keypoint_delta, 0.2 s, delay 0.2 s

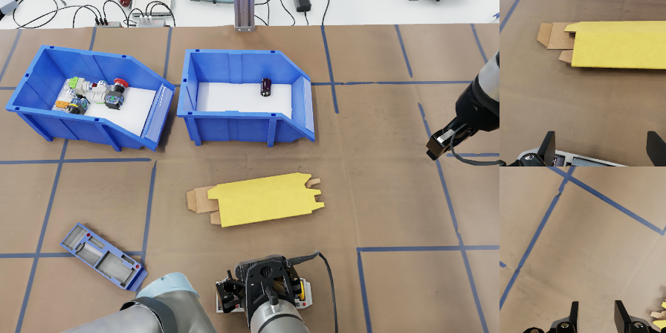R 355 544 303, 0 100 -1, -86 -1 -52, 36. L 2 694 111, -20 80 56, 97 7 24, 85. Camera 771, 0 90 44, 100 0 0

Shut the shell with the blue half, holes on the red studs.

R500500500500500500500500500 L337485614471536452490525386
